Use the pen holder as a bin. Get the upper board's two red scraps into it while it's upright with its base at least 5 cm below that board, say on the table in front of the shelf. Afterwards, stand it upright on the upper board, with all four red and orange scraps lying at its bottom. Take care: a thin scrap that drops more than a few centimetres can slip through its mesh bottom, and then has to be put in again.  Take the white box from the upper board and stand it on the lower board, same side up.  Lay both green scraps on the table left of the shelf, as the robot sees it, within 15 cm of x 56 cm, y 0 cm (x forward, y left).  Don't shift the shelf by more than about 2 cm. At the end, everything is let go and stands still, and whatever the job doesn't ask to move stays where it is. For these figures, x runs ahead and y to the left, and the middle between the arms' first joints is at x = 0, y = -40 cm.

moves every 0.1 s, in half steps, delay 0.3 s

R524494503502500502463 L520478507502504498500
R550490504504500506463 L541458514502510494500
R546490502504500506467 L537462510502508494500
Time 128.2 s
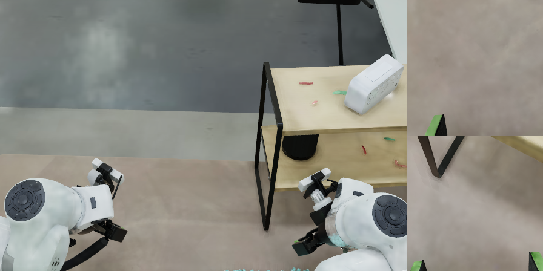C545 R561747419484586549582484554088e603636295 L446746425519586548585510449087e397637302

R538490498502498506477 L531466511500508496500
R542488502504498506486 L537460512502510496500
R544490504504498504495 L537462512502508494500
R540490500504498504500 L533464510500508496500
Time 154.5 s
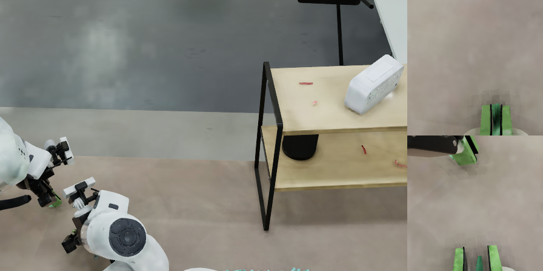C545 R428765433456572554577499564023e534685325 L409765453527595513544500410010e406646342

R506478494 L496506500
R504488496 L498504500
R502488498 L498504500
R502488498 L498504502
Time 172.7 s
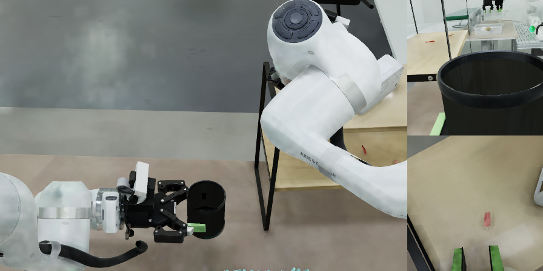C545 R552674448523583551592499461025e596637312 L505724417600502500500500400080e410642333

R510506507506502498500
R512504507508502498500
R506502506
hold
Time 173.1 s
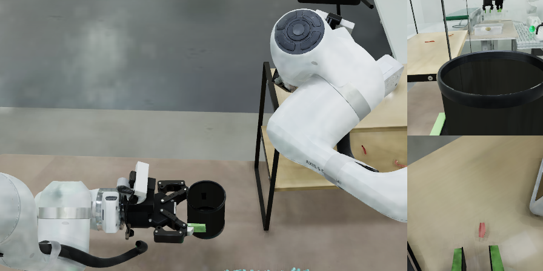C545 R555675450525580554591499459025e598637311 L505724417600502500500500400080e410642333

hold
hold
hold
hold
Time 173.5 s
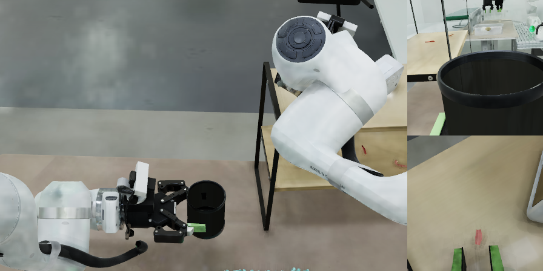C545 R556675451526579556591500459025e598637311 L505724417600502500500500400080e410642333

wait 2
R507510512
R511520521
R511520521
R505518516
R504512510
R507514512
R504514510
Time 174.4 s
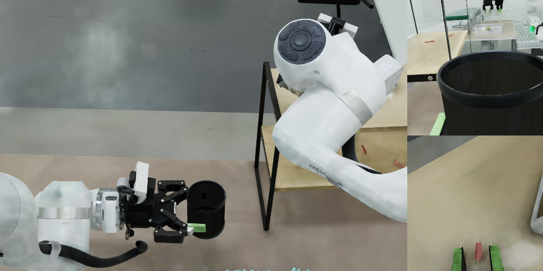C545 R558678455526578556591499459025e597637312 L505724417600502500500500400080e410642333

R500506504
R500508504
R502510506
R502514508
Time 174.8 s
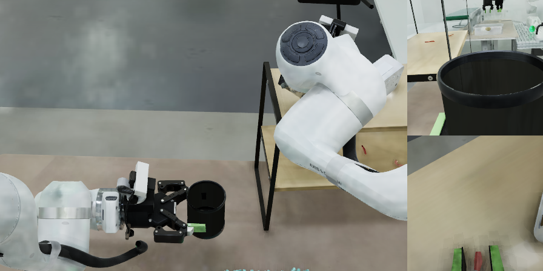C545 R559680456526578556591499459025e597638313 L505724417600502500500500400080e410642333

R500510504
hold
R500502498498498502476
R500502498498498502476
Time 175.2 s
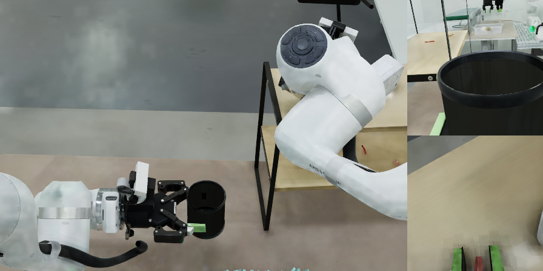C545 R559682458526578556591499459025e596638313 L505724417600502500500500400080e410642333

R500502498500500500480
R500502500500500500489
hold
hold
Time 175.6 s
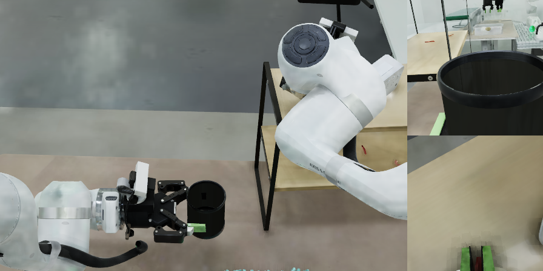C545 R559683458525579556591500459005e596638314 L505724417600502500500500400080e410642333

hold
R493468484
R487434471
R470428455492498502496
R456454454486498503496
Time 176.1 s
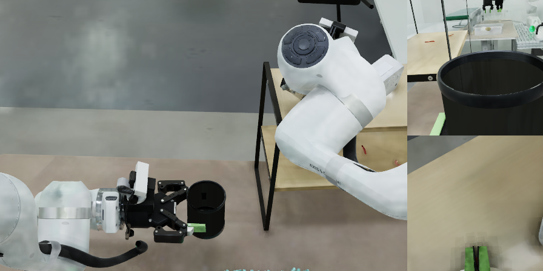C545 R559681457525579557591500459005e597638313 L505724417600502500500500400080e410642333

R467486478490498502496
R463496480490496502496
R457502472484494505496
R440498461478494507496
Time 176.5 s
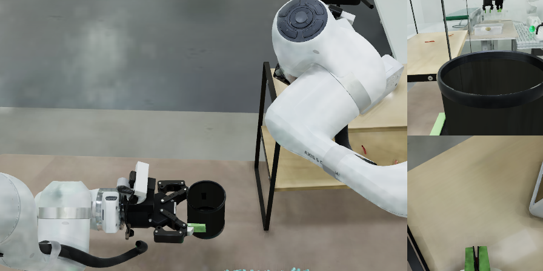C545 R553671450523582553592499461005e596637312 L505724417600502500500500400080e410642333

R438498465478496505496
R444506467480496505496
R442510465482494507496
R444516465482494507496
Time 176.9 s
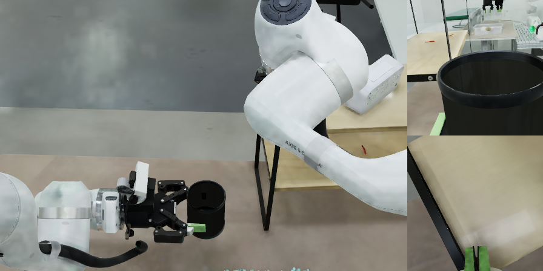C545 R542671443518588543594498465005e592638314 L505724417600502500500500400080e410642333

R448520466482494505496
R448528470482496505496
R448532470482496505496
R454536470484496505496
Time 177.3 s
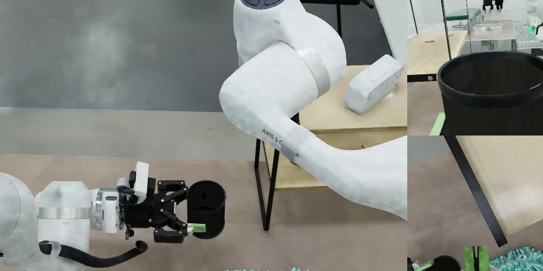C545 R530674436512594531595498469005e587640318 L505724417600502500500500400080e410642333

R454538470484494505496
R457544472486496505496
R459544474486496505496
R459544474486496505496
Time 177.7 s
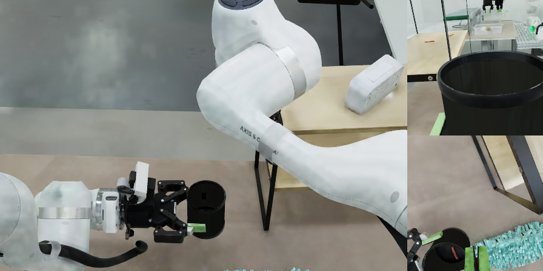C545 R520682430508598520596498473005e582642321 L505724417600502500500500400080e410642333

R457544472486496505496
R459546474486496505496
R461548474486496505496
R469552481490496504496
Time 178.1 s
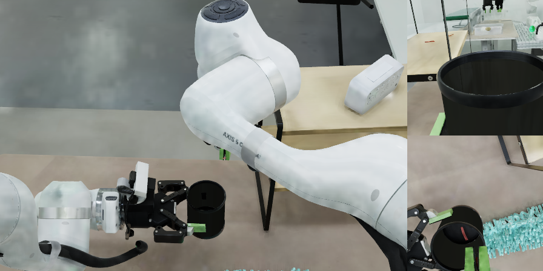C545 R510693423503600508597499476005e579644323 L505724417600502500500500400080e410642333

R477558487494498502496
R490560493
R496550496
R500538498
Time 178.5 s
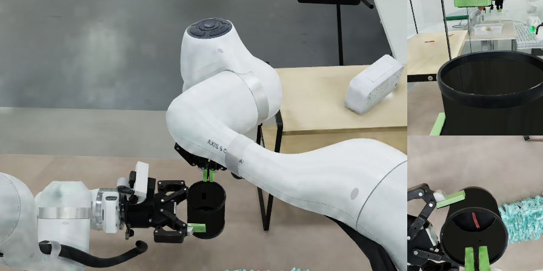C545 R503702420501600501598499479005e576646325 L505724417600502500500500400080e410642333

R500518496
R500516496
R500518498
R500522500
